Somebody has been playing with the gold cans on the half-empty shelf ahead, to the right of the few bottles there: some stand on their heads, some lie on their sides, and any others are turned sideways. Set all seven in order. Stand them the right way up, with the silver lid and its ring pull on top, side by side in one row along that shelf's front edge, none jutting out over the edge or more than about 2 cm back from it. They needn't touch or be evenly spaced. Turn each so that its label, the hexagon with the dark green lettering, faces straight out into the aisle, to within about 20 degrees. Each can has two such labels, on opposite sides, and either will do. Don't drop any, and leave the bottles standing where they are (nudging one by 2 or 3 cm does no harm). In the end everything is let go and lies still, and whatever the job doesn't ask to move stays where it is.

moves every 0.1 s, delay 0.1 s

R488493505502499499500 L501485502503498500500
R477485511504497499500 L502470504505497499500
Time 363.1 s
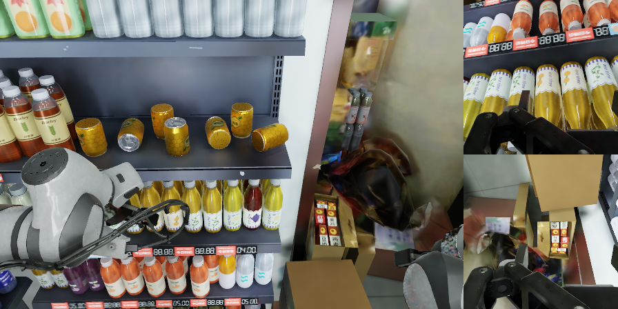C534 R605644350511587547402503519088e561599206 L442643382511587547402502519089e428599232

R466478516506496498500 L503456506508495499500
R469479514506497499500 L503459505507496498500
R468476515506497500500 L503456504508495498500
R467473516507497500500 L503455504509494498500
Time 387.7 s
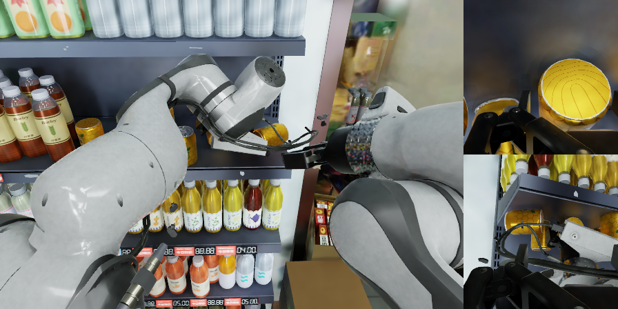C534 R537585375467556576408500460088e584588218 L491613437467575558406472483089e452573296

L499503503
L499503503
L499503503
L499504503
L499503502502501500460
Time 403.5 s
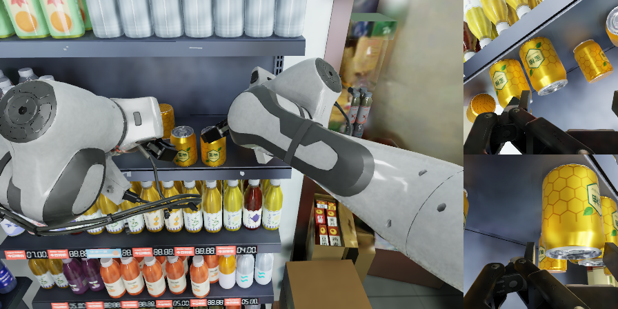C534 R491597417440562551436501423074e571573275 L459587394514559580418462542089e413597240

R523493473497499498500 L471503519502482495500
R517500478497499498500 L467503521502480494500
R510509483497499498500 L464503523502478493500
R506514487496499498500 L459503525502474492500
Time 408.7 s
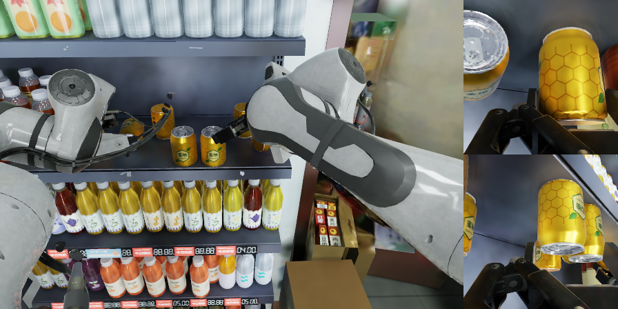C534 R497594410441564549437501423074e575572268 L404604430465564568411500454076e444575270

L503498497500500500460
L504493495500500500460
L505488492500500500460
L506483489500500500460
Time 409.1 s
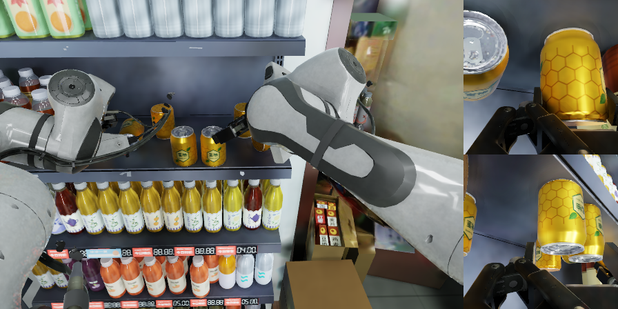C534 R497594410441564549437501423074e575572268 L404604430465564568411500454065e444575270

L506483489
L506484490
L505487492
L505489493
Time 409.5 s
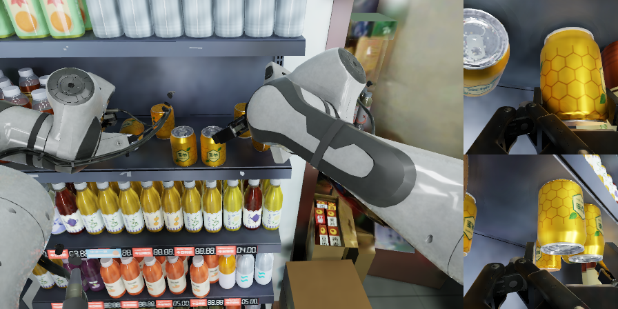C534 R497594410441564549437501423074e575572268 L405602428464564569411500454065e444576269

L505490494
L505490494
L504490495
L503492497
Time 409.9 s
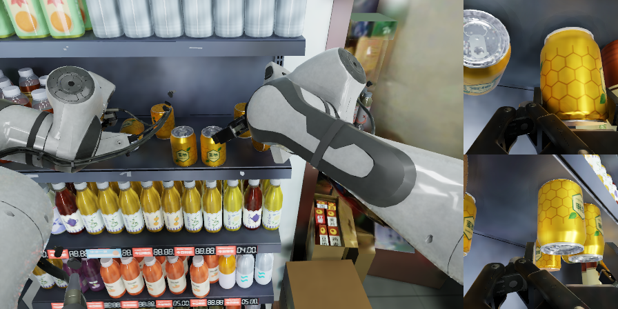C534 R497594410441564549437501423074e575572268 L405601427464564568411500454065e445576268

L502495499
hold
L501502502
L500502503
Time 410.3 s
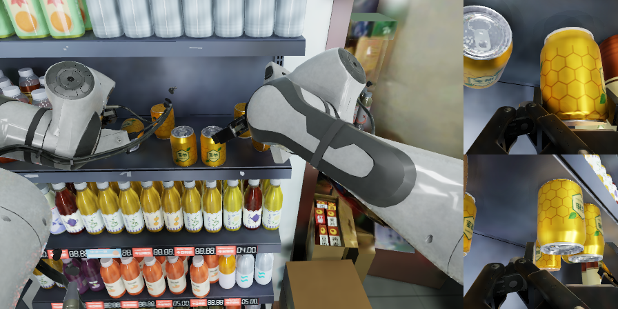C534 R497594410441564549437501423074e575572268 L406599426464564568412500453065e445576267

L500502503
L499502503
L499502502
L499501502
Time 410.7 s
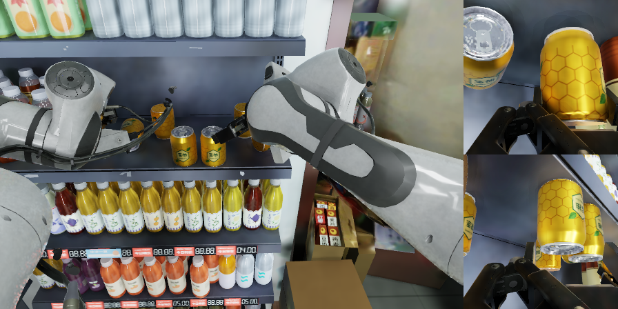C534 R497594410441564549437501423074e575572268 L406599426465564568412501453065e445576267

L499500502
L499499501
L499498501
L499498501
hold
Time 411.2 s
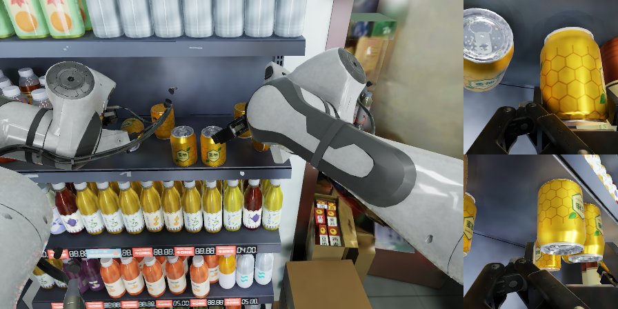C534 R497594410441564549437500423074e575572268 L406600427465564568411500454065e445576267

hold
hold
hold
R503497500499500504514
R505494499499501507514
